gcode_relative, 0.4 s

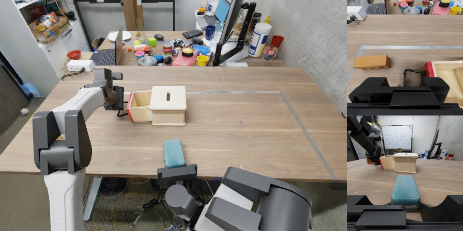R 320 29 10, 98 14 -15, 15 -99 1, 70. L 599 293 39, 68 1 -73, 1 -100 0, 27. Camera 13 24 621, 69 2 -73, 2 -100 -1

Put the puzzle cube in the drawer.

T1 G91 G1 X0.0 Y0.0 Z0.0 A0.0 B0.0 C0.0 S29.6
T2 G91 G1 X-26.0 Y20.9 Z59.8 A-0.2 B-1.2 C0.1 S28.2
